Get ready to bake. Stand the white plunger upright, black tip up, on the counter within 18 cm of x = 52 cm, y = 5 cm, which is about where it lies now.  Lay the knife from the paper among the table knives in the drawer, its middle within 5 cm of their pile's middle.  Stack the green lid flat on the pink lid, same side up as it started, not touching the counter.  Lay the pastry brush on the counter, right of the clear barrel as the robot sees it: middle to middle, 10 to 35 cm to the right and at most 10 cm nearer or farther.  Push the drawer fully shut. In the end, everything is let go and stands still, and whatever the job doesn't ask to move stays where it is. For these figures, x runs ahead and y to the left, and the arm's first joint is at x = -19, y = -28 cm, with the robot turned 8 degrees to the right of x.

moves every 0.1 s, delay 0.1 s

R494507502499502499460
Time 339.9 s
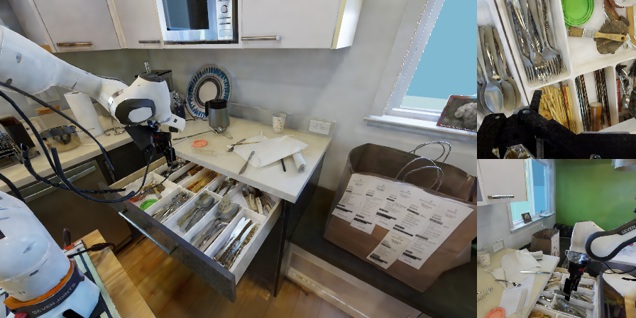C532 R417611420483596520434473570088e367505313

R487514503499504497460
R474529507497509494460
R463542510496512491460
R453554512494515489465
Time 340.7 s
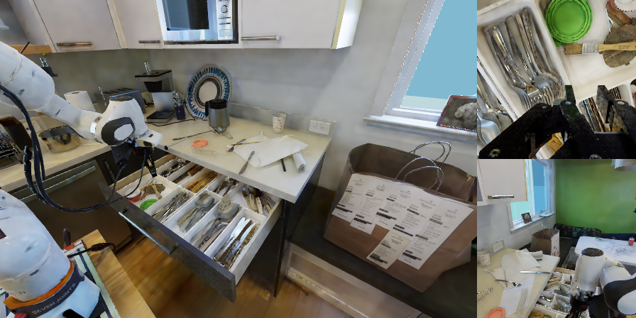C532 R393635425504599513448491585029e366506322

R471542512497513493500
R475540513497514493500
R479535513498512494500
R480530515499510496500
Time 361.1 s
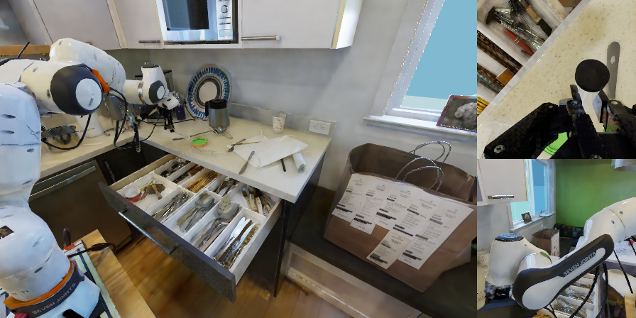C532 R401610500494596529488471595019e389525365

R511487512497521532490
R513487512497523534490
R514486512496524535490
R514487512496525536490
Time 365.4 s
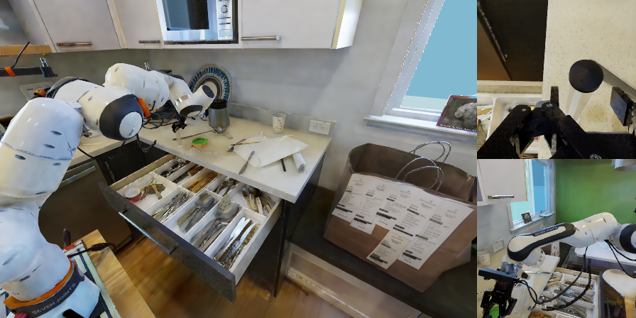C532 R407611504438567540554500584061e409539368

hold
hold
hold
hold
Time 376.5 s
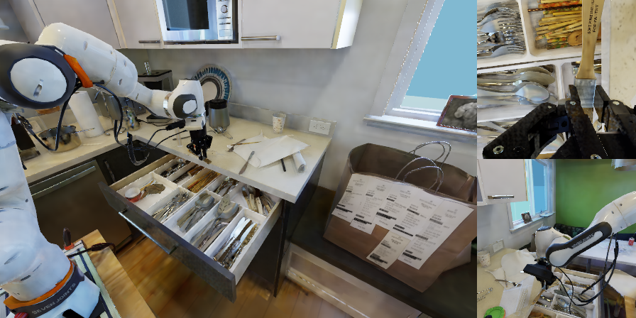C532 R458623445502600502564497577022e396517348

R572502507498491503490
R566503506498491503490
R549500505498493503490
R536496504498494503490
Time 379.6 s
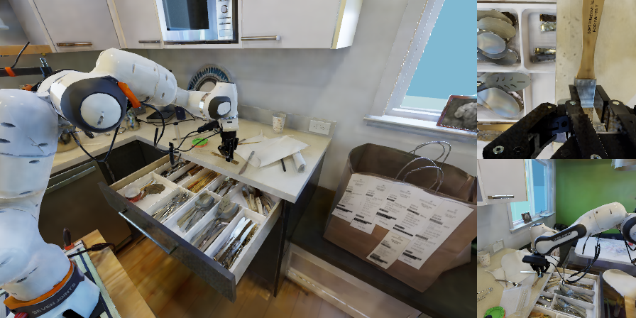C532 R483628446500600499555501583022e411530356

R505521503
R505515503
R506510504
R506507504
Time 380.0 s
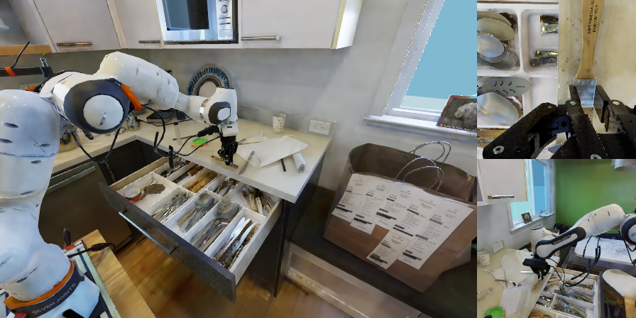C532 R482632446499600499555501584022e412530356

R506505504
R506505504501501499514
R506505504501501499512
R505505503500501500512
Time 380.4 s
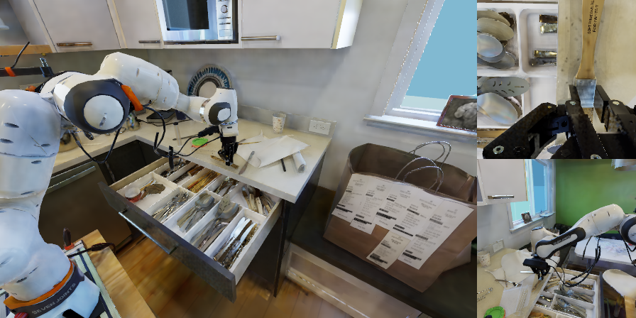C532 R483633446500600500555500583028e412531357

R503504503500501500506
R502502504
R501500504
R501499504
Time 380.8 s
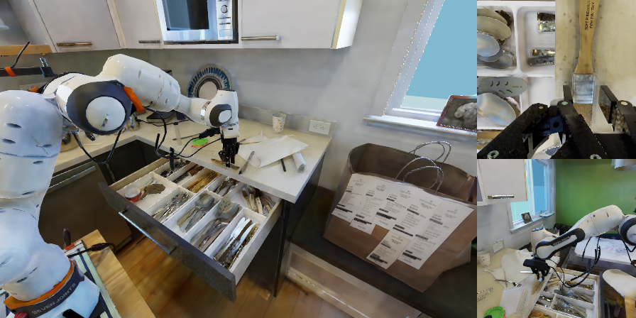C532 R484634446500600500556500583034e412531357

R500498503
hold
hold
hold
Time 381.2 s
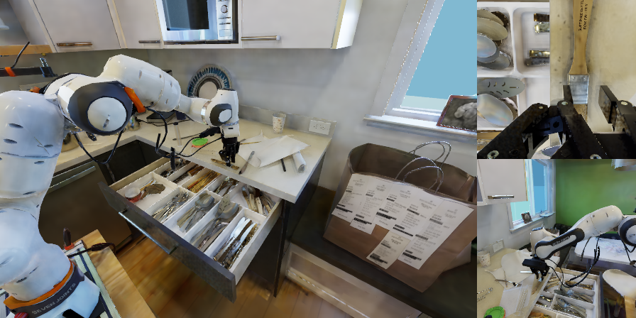C532 R484634448500600501556499583034e413532357

R499500498
R499500498
R499500498
R499500498
R499500498
R499500498
R499500498
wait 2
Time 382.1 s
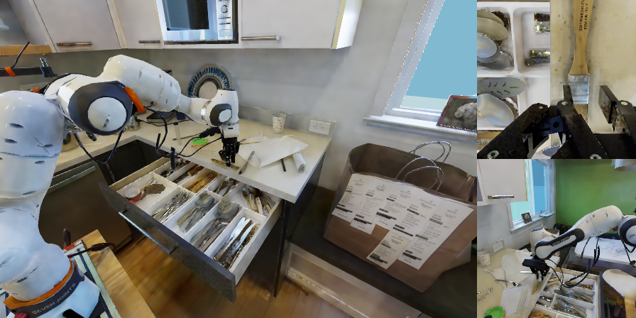C532 R484634447500600500556500583034e413532357

R500489500
R500479500
R504471502500501500500
R508466504500503500500
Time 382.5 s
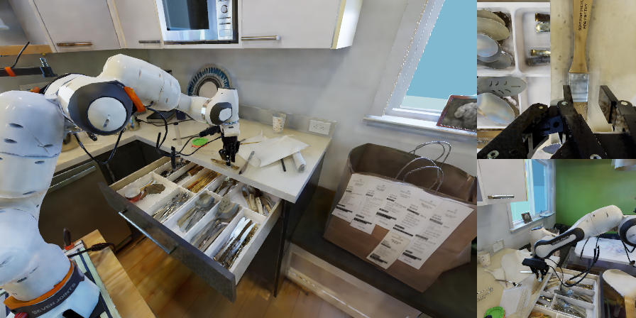C532 R484631447499600500556500583034e412532357

R509471504501511500500
R510478505502520499500
R513485506502530499500
R516490508502536499500
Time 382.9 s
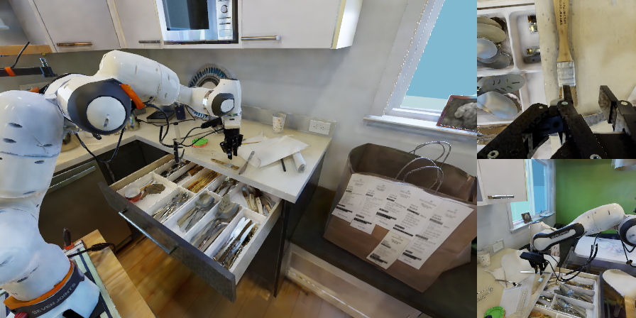C532 R488623449500600502569499572034e412532358

R520493510502540500500
R524496513503542500500
R527498515503543500500
R529500516503544499500
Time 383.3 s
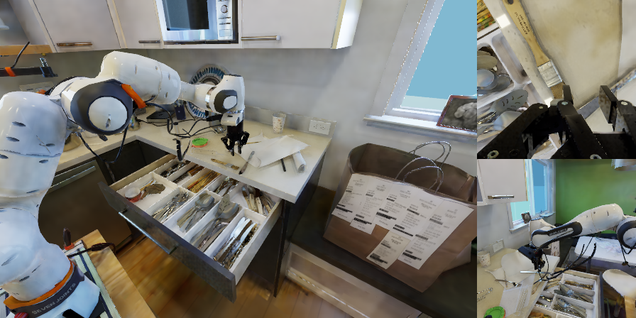C532 R492621451501600504590498543034e413534360

R529500517503544499500
R529499518503544499500
R527499517503541499500
R527499515503538499500
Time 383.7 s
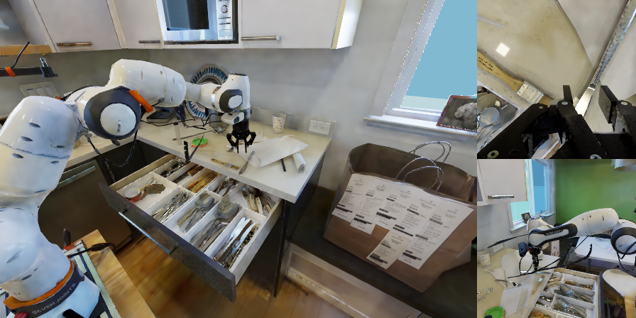C532 R499620454503600505600497500034e415539364

R523500513503530500500
R519500510502523500500
R514501507502514500500
R510500505501508499500
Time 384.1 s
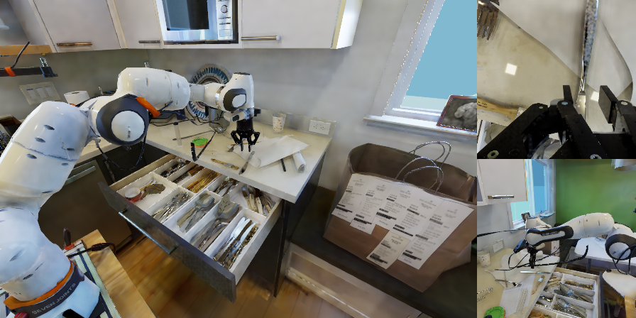C532 R504620457505600506595497469034e417545367

R507500503501504499500
R506500502
R505500501
R506500500
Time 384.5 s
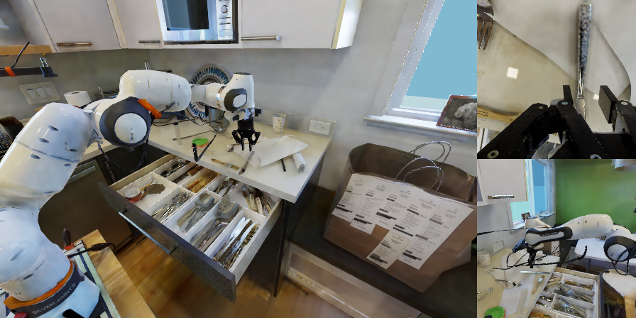C532 R505620458506600506594497467034e418547367

R505501500
R504501500
R502501501
hold
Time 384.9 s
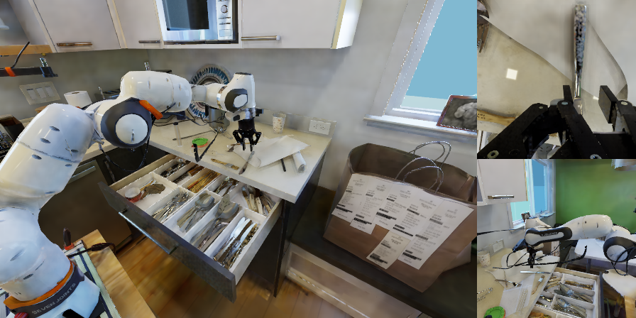C532 R506620458506600506594496466034e418547368

hold
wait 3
R500507499
R501515500500499500500
R502527501501498499500
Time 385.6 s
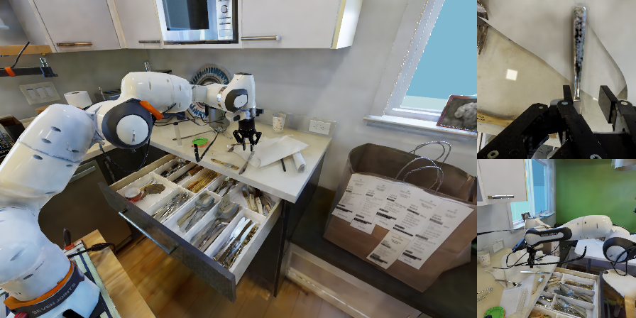C532 R506621458506600506594496466034e418549368

R504537502501497499500
R504536502502496498500
R503531502502496498500
R502522502502496498500e495500504
